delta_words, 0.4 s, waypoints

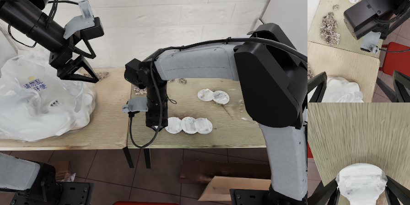R 3 517 331, 1 100 -1, 0 1 100, 66. L -162 287 352, 52 84 14, 28 -1 -96, 97. Camera 552, -1 78 62, 100 2 0

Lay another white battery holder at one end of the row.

R down 16 ccw 1 close 10 L tipaway 0 open 1
